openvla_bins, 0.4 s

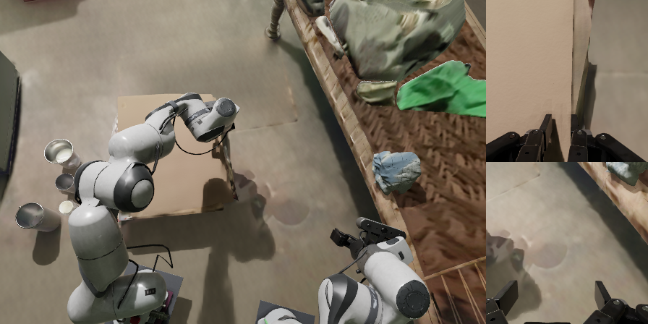R 332 230 900, 2 -10 99, 95 32 2, 88. L -113 -134 1309, -15 14 98, 97 -17 18, 26. Camera 1373, 10 -34 -93

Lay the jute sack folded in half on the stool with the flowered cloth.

128 128 128 128 128 128 255 138 122 88 128 129 129 131
